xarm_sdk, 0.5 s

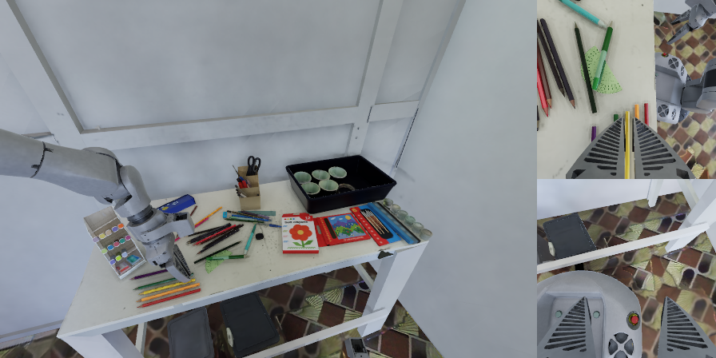R 242 -213 -279, 26 2 -96, 1 -100 -2, 119. L 411 271 31, -9 -25 -96, -95 -27 16, 13. Base. Camera 54 23 647, 81 0 -59, -1 -100 -1
right.set_servo_cartesian([242.3, -213.5, -279.5, -178.9, -15.4, 0.2])
right.set_gripper_position(842)
left.set_servo_cartesian([411.4, 271.1, 31.4, 170.5, -12.1, -72.1])
left.set_gripper_position(89)
base.move(0.0, 0.0, 0.0)

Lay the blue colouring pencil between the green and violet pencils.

right.set_servo_cartesian([242.4, -213.5, -279.5, -178.9, -15.3, 0.2])
left.set_servo_cartesian([412.6, 272.2, 41.6, 170.6, -12.0, -72.1])
left.set_gripper_position(84)
